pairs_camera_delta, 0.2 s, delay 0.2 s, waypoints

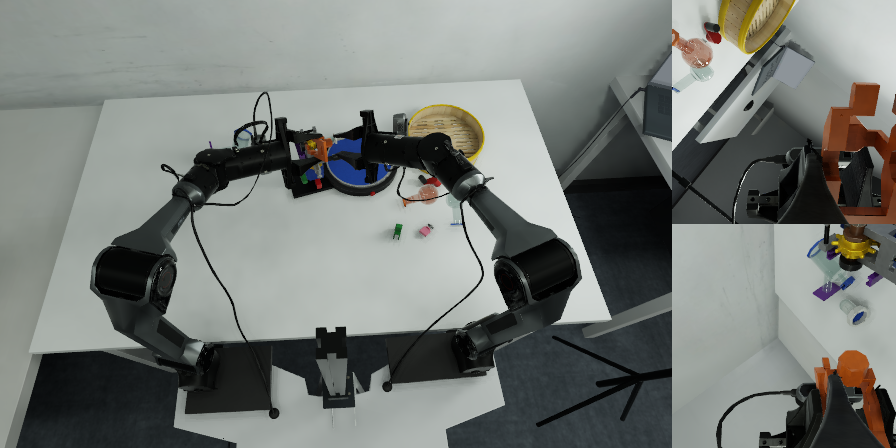R 13 -167 819, -76 -21 61, 10 90 42, 34. L -41 -162 818, 88 -27 39, -9 -90 -43, 41. Camera 924, -1 -46 -89

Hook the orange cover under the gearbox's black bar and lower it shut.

R: position x=-13 y=-7 z=+13 rotation rx=-0.4 ry=+0.1 rz=+0.1 grip=+1 | L: position x=+0 y=+0 z=+0 rotation rx=-0.1 ry=+0.1 rz=+0.1 grip=-14
